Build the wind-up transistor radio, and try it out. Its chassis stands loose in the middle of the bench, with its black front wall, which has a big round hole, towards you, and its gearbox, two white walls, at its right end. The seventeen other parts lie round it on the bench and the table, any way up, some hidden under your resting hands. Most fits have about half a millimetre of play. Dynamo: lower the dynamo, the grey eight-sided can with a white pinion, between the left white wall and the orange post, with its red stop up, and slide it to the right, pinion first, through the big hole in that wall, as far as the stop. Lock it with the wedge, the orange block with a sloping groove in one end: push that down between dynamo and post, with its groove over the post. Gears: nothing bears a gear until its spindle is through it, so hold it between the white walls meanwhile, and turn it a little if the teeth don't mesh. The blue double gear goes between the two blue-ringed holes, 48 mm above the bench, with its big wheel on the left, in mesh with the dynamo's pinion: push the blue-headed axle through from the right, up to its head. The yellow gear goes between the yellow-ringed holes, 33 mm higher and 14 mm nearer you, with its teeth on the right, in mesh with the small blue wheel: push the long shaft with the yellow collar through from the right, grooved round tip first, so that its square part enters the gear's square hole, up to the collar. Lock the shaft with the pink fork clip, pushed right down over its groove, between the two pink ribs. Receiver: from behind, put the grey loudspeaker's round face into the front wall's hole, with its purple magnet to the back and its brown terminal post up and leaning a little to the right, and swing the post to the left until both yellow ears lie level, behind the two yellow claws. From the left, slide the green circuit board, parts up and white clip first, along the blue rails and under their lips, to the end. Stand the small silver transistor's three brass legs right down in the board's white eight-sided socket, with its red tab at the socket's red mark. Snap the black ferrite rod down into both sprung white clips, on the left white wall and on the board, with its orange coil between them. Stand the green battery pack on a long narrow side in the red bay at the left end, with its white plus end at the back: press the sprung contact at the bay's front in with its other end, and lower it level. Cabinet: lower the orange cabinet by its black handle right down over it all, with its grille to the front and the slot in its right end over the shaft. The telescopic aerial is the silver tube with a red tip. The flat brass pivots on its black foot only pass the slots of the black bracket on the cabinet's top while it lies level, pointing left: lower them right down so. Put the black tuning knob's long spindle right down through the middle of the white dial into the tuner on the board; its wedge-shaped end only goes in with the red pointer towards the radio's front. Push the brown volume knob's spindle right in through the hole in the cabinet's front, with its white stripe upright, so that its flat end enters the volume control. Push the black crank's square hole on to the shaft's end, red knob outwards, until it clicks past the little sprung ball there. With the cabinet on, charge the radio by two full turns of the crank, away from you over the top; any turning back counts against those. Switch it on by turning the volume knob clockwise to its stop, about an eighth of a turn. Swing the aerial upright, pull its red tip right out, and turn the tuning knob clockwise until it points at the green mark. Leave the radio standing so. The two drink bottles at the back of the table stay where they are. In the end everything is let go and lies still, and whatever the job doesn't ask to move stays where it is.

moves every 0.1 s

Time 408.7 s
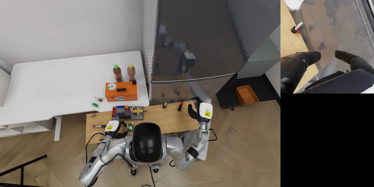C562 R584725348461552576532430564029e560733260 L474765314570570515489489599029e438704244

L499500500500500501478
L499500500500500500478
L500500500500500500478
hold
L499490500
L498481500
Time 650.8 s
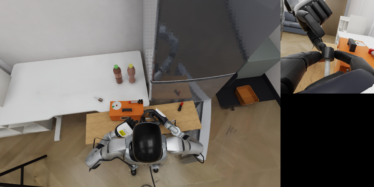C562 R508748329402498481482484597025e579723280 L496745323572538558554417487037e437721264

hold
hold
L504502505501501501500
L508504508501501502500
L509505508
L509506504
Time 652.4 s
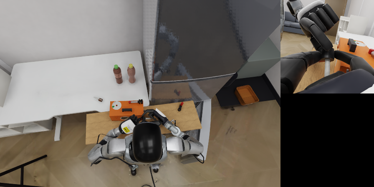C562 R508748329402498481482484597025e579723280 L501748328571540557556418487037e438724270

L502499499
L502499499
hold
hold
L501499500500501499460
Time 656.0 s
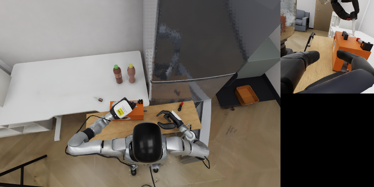C562 R534747327400503494494481598036e584716274 L482725345537573558579443522025e427680276

R530490499507511494500 L480475525501491504490
R534488500508515492500 L478473525502491503490
R531490499506513492500 L477483521501491506490e514474502
R528486502508512492500 L472483521499488504490e507487491
R531485504509515490500e501485479 L466487521496488508490
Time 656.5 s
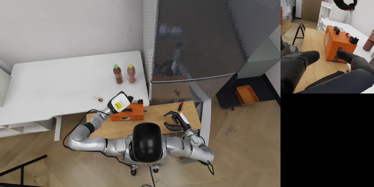C562 R545744325402512513509474596036e586710268 L477717351528575559579447530025e433667279

R537486504509518487500e500480474 L456488522492485513490
R537483509510518485500 L452484524492482512490
R535484512509518483500 L452488520491481514490
R534485511508518483500 L451494516490481515490
R533485513508517482500 L455501511491481516490
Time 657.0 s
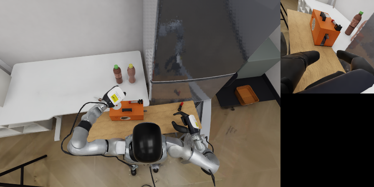C562 R558739326412528539527461588036e585700257 L463716355502588548579469553025e435663275

R533485515508517482500 L458504509492481516490
R532486515507517481500 L469509509496484514490
R532486516507517481500 L478512509498488512490e488515504
R532485517507517480500 L492510505500494508490e487517502
R532486517506517480500 L499506499500500505490
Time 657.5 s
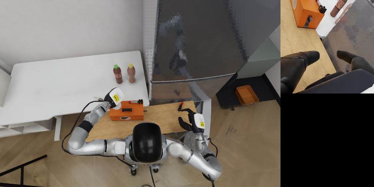C562 R569734331433543560534446577036e584693252 L459725353485593534575488565025e432667275

R532485518506517480500 L495500500501499504490
R532486519505516479500 L492494506503498503490
R533485523505515479500 L491488511505498503490e496506498
R532485524504513481500e500505501 L488487512505497503490e496506498
R528489519503511486500e501506502 L488489511504497503490
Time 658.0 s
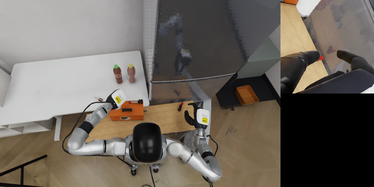C562 R579728340459552575533432565036e583692250 L460726351484593533576490564025e431669275

R524490517502507491500 L484493509503496503490
R520493515501503495500 L490490510504497502490
R518492514501502497500 L495491507504499501490
R519493511501503497500 L498494505
R516493509501502498500 L498496503
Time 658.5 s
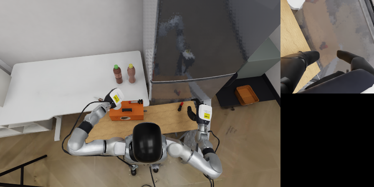C562 R584726346463552577532430564036e584694253 L457725353481592535575490566025e431669275

R514494508500502497500 L500498501
R509495505500501498500 Le497506500
R504496503501500499500 Le497506500
R501496502501500500500 L500505497
R498497501501499501500 L498508496497499501490
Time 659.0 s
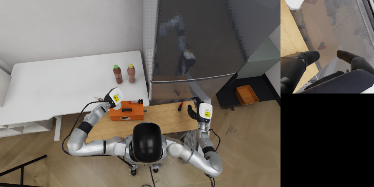C562 R583725347461552576532430564036e585694254 L457724353481592536574489566025e431670275

hold
R503499501 L502498501
R504498501 L502497501
R505498501
R506498501
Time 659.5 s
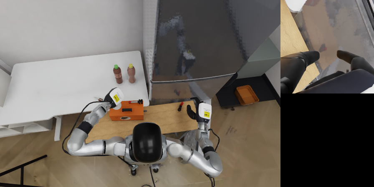C562 R582726347460551576532430564036e585694254 L457724353481591536574489566025e431670275

R506498501
R506498500
R505498500
R503498500
R502498500
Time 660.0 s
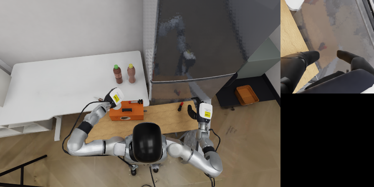C562 R584725347461552576532430564036e585694254 L457724353481591536574490566025e431670275

R501499500
R500499500
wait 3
L500504500501502501490
L500507499503503502490
L500508499504504502490
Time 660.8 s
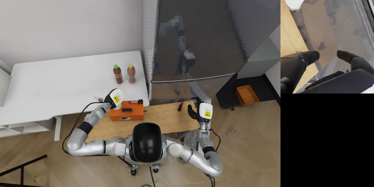C562 R584725347461552576532430564037e585694254 L457726353481591537576490564025e431670275

L499507500504503502490
L498507500503502501490
L498508501503501501490
L499506500
L500502500
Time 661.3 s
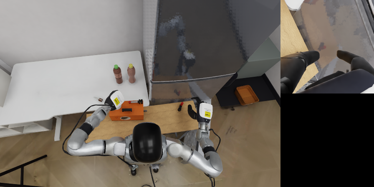C562 R584725347461552576532430564037e585694254 L457729353480589541578489562025e430671275

L500500500
hold
hold
L499501500
L500502501
L500503501
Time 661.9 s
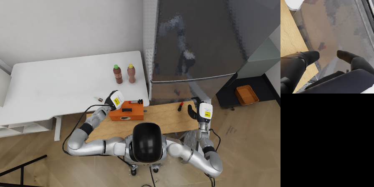C562 R584725347461552576532430564037e585694254 L457729353480589542578488562025e430671275

L500504500500501500490
L498504500
L499504500
L499503501
L499503501
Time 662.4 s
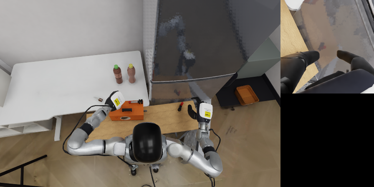C562 R584725347461552576532430564037e585694254 L457730353481589542579488561025e430672275

L499504501
L499505500
L498506500
L498507500
L500504500
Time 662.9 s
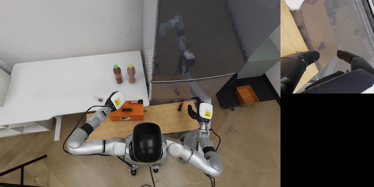C562 R584725347461552576532430564037e585694254 L457732353481589542578488561025e429673276

L499502501
hold
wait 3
L500503500
L500506500
L500506500
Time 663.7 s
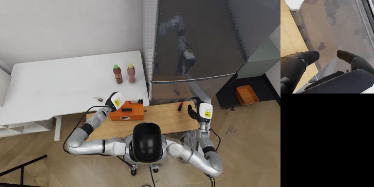C562 R584725347461552576532430564037e585694254 L457734353481589542578488561025e429674277

L500507500
L501507500
L501507500
L501506500
L501507500
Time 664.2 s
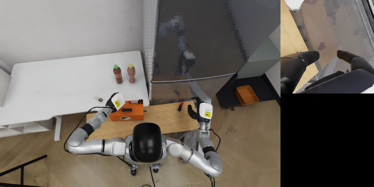C562 R584725347461552576532430564037e585694254 L457737353481589542578488561025e428676278

L501506500
L502507499
L502507499
L502506499
L503506499500502500490
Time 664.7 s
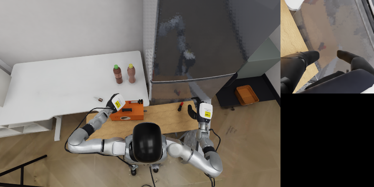C562 R584725347461552576532430564037e585694254 L457740353480589542578488562025e427678278

L503507499
L501506500
L500503500500500500490
hold
hold
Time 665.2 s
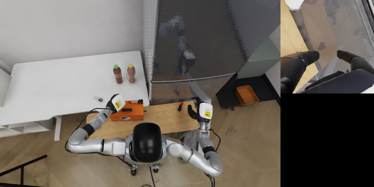C562 R584725347461552576532430564037e585694254 L457741353481589542578488561025e427680279

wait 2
L501503500
L501506500
L501506500
L502506499
L502507499
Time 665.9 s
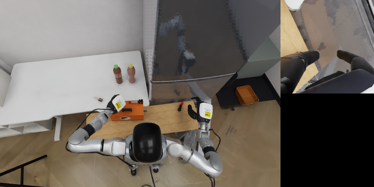C562 R584725347461552576532430564037e585694254 L457744353480589542578488562025e427681279

L502507499
L501507499
L500507499
L500505499
L501503499
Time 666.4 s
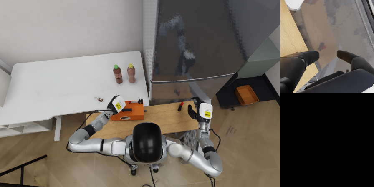C562 R584725347461552576532430564037e585694254 L457746353480589542578488562025e426683280

hold
hold
hold
hold
hold
hold
L501502500
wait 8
L500501499499500500523
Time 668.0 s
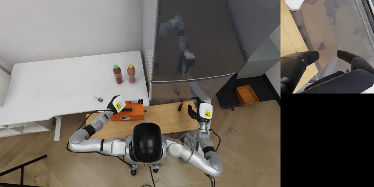C562 R584725347461552576532430564037e585694254 L457746353480588542578488561025e426684280

L500500499499500500523
L501500498499500500517
L500499500500500500506
L499492501500500500505
L499486501
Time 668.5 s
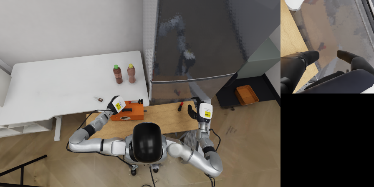C562 R584725347461552576532430564037e585694254 L456746353479589541578490561034e426683280

L499482501
L502480501501500499500
L502481501
L502482502
L496480505501497500500
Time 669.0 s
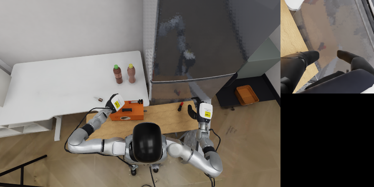C562 R584725347461552576532430564037e585694254 L455739353479589541578490562034e427678278

L490476509502494500500
L479488515502491501500
L472501519502490501500
L465510523502489501500
L471506517503492503500
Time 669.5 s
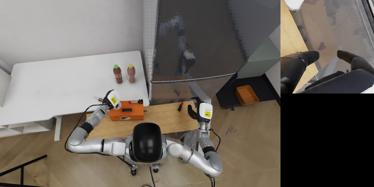C562 R584725347461552576532430564037e585694254 L448738359475588540571488570034e427680280

L471510516502493503500
L470514517502493503500
L465518522502492502500
L473510515502494503500
L473510515502494503500
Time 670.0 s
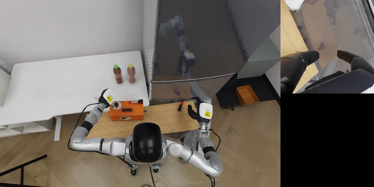C562 R584725347461552576532430564037e585694254 L438747365469587538564489576034e426689283

L473511518503494502500
L468517522503493502500
L474510515503495502500
L475511514502494503500
L477512516503494502500
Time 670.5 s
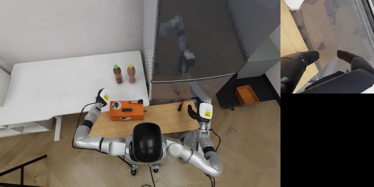C562 R584725347461552576532430564037e585694254 L429754370466586537559489580034e427696287

L476516517503494502500
L476511513503494502500
L481507511502495502500
L487505510502496501500
L490504509503497501500
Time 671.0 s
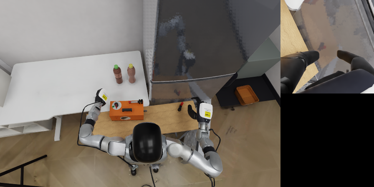C562 R584725347461552576532430564037e585694254 L423764374462586534553490584034e429704292

L492503508503498501500
L492500508503498501500
L493500507502498501500
L494497506
L497496504
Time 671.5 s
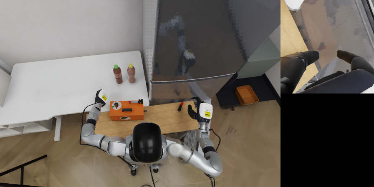C562 R584725347461552576532430564037e585694254 L421767374461586533551490585034e431707293

L499497503501500501500
L500497502
L500497502
L499494503
L499494504
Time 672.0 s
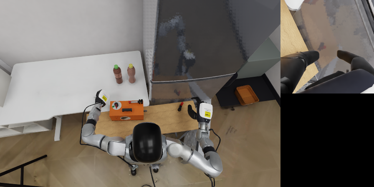C562 R584725347461552576532430564037e585694254 L421768374461586533552491585034e431707293

L499493504
L498493504
L498493504
L498494504
L499495503
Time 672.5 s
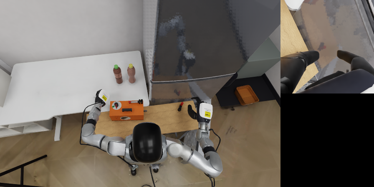C562 R584725347461552576532430564037e585694254 L421768374460585534551491585034e431707294

L499496502
L500498501
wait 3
L499506501500500499507
L498512502500500499507
L497514502500500500505
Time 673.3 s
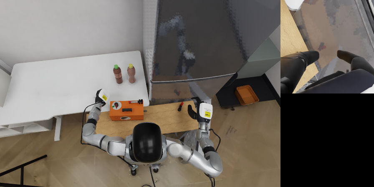C562 R584725347461552576532430564038e585694254 L421769376461585535551488585036e432708295

L496514500
L497513499499501501505
L498512499499501500505
L498511499
L498512498
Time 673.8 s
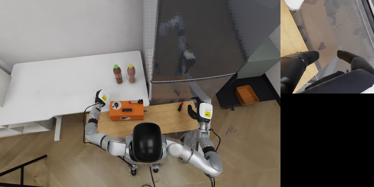C562 R584725347461552576532430564038e585694254 L420772376461585535551488585036e434711297

L499513499
L500511499
L500508498
L500506497
L501505497
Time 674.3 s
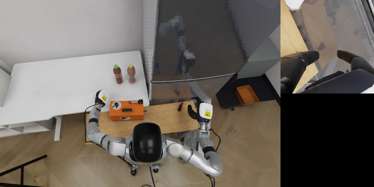C562 R584725347461552576532430564038e585694254 L419774377460585535551489585036e435712298

L502505497
L502505497
L501504498
L501502498
L500502499
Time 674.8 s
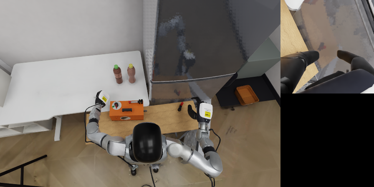C562 R584725347461552576532430564038e585694254 L419775376461585535552490585036e436712298

hold
hold
hold
hold
hold
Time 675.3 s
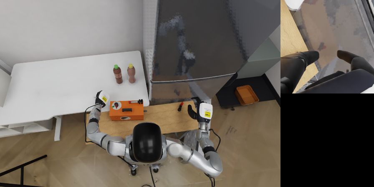C562 R584725347461552576532430564038e585694254 L419775376461585534552490585036e436712298

L500501500500499500491
L500502500500499500491
hold
hold
hold
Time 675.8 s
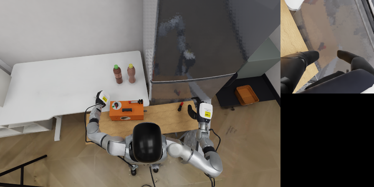C562 R584725347461552576532430564038e585694254 L420776376461585534552490585035e436713298

hold
L499500500500500500470
L500500500500500500470
L500501500500500500484
L501500500500500500484
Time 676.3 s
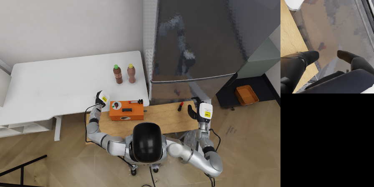C562 R584725347461552576532430564038e585694254 L419776376460585534551490585023e436713298

L500500500500500500484
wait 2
L500495499
L500491499
L502486500
L504485501
